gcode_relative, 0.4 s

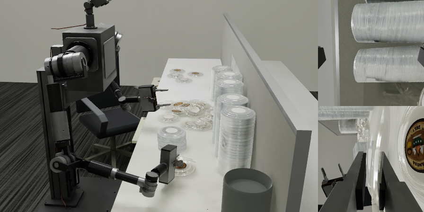R 454 -255 87, 29 94 -18, -5 -17 -98, 7. L 367 198 225, 95 -26 17, 17 -4 -98, 80. Camera 531 -1775 894, -10 93 -34, 99 11 0

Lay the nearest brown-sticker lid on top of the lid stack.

T1 G91 G1 X-2.8 Y-5.7 Z-4.4 A-0.6 B0.9 C0.0 S48.5
T2 G91 G1 X0.0 Y0.0 Z0.0 A0.0 B0.0 C0.0 S81.6
